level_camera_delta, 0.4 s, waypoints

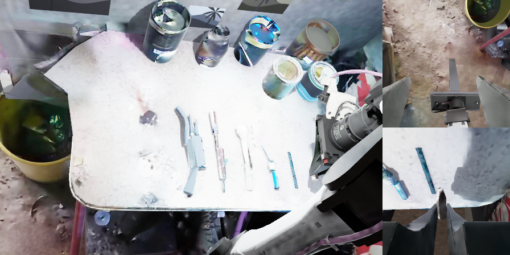R 459 656 246, -1 100 2, 100 1 -3, 11. L -299 396 244, -6 89 46, 99 1 12, 87. Camera 711, 26 88 41, 96 -28 0

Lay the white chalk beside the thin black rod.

R532516502504483500489 L500500500500500500500
